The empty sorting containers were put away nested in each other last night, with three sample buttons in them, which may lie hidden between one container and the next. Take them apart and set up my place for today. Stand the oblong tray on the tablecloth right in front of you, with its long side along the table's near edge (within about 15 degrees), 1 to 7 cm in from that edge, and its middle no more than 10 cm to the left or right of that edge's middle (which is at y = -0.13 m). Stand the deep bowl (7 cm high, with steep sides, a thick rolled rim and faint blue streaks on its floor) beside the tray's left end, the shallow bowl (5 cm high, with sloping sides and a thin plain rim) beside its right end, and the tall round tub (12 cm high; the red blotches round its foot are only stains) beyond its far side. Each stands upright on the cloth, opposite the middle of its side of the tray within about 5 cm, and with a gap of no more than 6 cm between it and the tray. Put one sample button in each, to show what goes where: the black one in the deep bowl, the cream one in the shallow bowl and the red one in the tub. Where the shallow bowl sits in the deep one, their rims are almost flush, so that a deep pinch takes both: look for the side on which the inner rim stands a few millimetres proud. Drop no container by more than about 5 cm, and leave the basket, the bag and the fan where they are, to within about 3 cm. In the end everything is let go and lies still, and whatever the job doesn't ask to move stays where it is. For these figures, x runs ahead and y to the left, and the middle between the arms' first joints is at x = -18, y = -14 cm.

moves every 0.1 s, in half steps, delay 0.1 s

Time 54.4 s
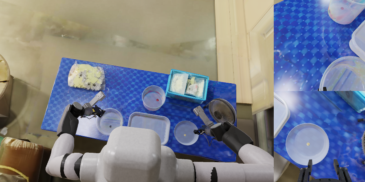C572 R597849304490598519589501545050e630725243 L450873337548586518559485420003e414776253

L506512503502502498523
L504504504502502498523
L504500504500502500518
L506498503
L508496503
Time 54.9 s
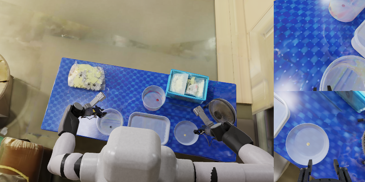C572 R597849304490598519589501545050e630725243 L450876337548586518558485420025e415776255

L506496503
L504498502
hold
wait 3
L492484497
L483468494
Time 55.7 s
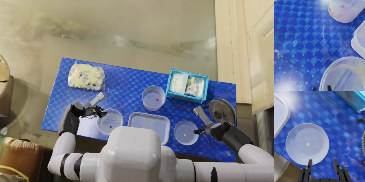C572 R597849304490598519589501545050e630725243 L451875337548586518557484420025e415776254

L458450486
L446438479
L419438472500498502507
L404444465500498500507
L389450459500500502511
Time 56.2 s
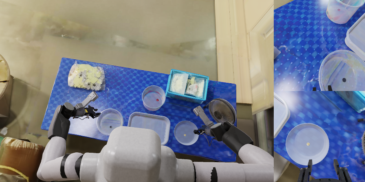C572 R597849304490598519589501545050e630725243 L439861333549585518558484420029e405770247

L385452457500500502508
L397458460500498502511
L410466465498498504507
L437476474498500502510
L456482484500500502507
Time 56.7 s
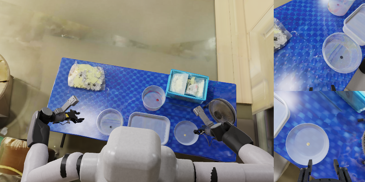C572 R597849304490598519589501545050e630725243 L416851324549585518558484420044e395759239

L477492492
L490498497e490488501
Le492490503
L496502496
L498502496
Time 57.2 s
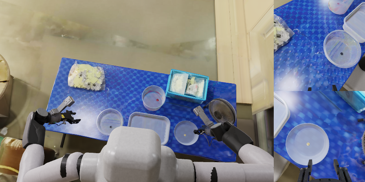C572 R597849304490598519589501545050e630725243 L412849323548586519558485420049e393756238

L496500498
hold
hold
hold
hold
